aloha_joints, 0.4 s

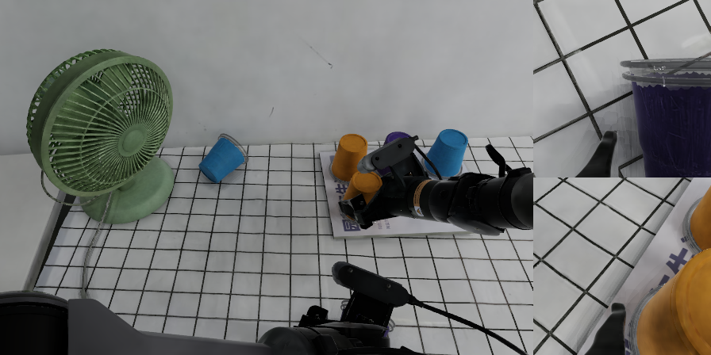R joints 14 113 -56 -53 -17 39, 443 -116 57, 62 42 -66, 56 -83 1, 80. L joints -73 112 -66 33 33 -68, 198 -70 34, 37 -20 -91, -47 -88 1, 87. Camera 13 37 584, 67 2 -74, 0 -100 -3
[-1.269, 1.961, -1.152, 0.572, 0.577, -1.190, 0.89, 0.244, 1.978, -0.977, -0.919, -0.294, 0.676, 0.81]

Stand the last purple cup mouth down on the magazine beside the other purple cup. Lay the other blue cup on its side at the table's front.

[-1.247, 1.657, -0.979, 0.532, 0.607, -1.102, 0.90, 0.278, 1.774, -0.905, -1.173, -0.173, 0.860, 0.81]
